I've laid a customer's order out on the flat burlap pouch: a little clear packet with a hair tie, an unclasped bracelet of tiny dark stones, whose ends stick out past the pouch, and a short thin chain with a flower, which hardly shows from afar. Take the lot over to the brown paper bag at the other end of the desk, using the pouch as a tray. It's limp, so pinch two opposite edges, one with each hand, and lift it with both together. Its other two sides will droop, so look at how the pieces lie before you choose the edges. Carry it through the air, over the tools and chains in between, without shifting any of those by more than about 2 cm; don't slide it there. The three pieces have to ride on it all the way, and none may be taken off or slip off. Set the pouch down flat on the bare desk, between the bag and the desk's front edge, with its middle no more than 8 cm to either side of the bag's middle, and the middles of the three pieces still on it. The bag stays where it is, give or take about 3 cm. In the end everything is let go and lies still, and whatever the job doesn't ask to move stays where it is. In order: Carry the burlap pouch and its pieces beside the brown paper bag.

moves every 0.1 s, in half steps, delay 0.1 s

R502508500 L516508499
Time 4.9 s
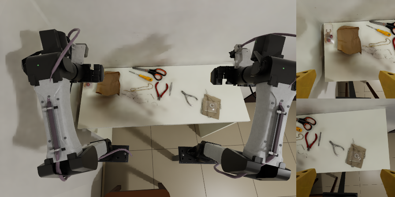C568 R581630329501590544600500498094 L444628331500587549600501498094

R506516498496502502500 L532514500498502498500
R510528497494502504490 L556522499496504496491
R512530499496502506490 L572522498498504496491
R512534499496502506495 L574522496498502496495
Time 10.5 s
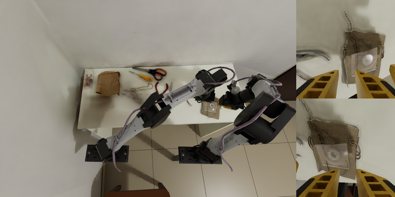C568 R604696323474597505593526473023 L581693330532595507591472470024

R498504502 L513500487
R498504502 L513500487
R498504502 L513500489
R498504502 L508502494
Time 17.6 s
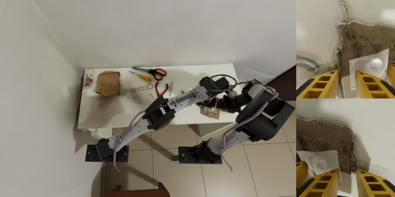C568 R605705322474597505593526473023 L585703327527596507592476468023

R500498504
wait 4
L500498502
L498496502
L500496502
L500498502
L500496502
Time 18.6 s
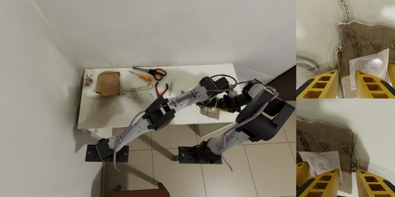C568 R605704322474596505593526473023 L585703327527596507592476468023

L500496502
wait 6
R500502500498500500495 L500498502500500498495
R500500500498500500495 L500498502500500498495
R500502498498500500495 L496498500498500500495
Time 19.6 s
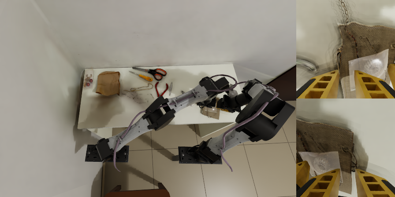C568 R605704322474597506593526473020 L585703327528596508591476467020

R498504496498500500495 L496498500498498502495
R498504496498500500495 L498496500500498500495
R498504496498500500495 L502496502500498498495
R498504496498502500495 L502498502500498498495
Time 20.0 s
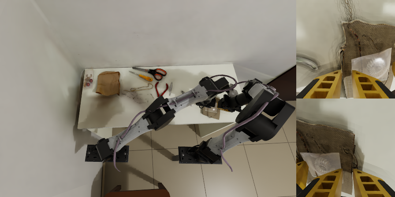C568 R605704323475597506593526473013 L584703327527596507592477467013

R498504496498502502495 L500496500500500500495
R496502496500502502495 L500496500500500500495
R496502498500500502495 L502496500500500500495
R494502498500500502495 L502496500500500500495
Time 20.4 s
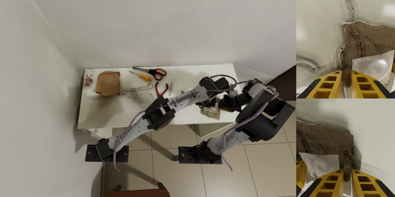C568 R606704322475597505593525473009 L584703327527596507592477467009

R496502498500500502508 L502498500500500498495
R496502498 L502504500500500500495
R496502498 L500504500500500500495
R496502498 L500502500500500500508
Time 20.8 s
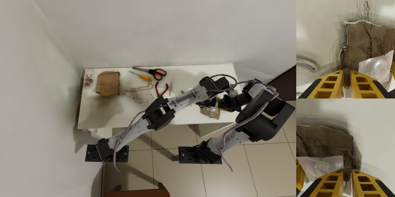C568 R606704322475597506593525472009 L585702327528596508591476467008

R498502496
R498502496
R498502498
R496502498
